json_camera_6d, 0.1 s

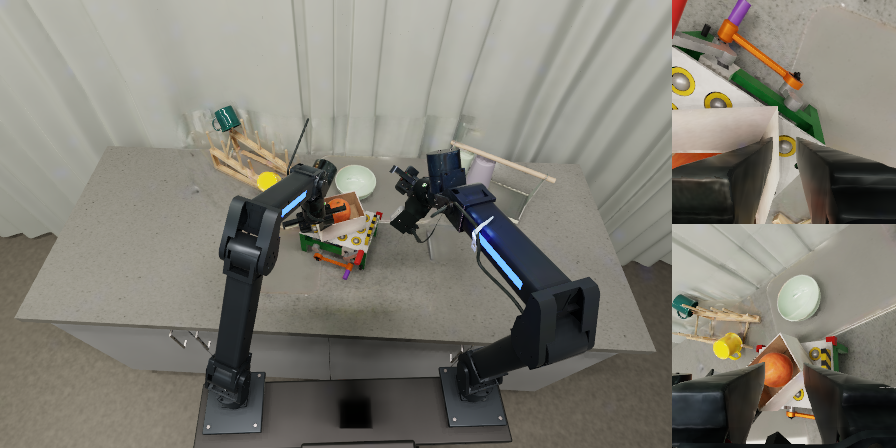R 165 -89 897, -29 -20 94, 78 53 35, 30. L -54 16 1060, 3 46 89, -96 26 -10, 17. Camera 1059, 0 -56 -83
{"right": {"position": [0.165, -0.089, 0.897], "rotation": [0.562, -0.827, -0.001, 0.775, 0.527, 0.348], "gripper": 0.030}, "left": {"position": [-0.054, 0.016, 1.060], "rotation": [0.281, 0.848, -0.450, -0.959, 0.264, -0.100], "gripper": 0.017}}

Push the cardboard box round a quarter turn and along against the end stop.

{"right": {"position": [0.165, -0.089, 0.897], "rotation": [0.563, -0.826, -0.004, 0.776, 0.527, 0.347], "gripper": 0.030}, "left": {"position": [-0.034, 0.017, 1.055], "rotation": [0.462, 0.784, -0.415, -0.886, 0.435, -0.163], "gripper": 0.018}}
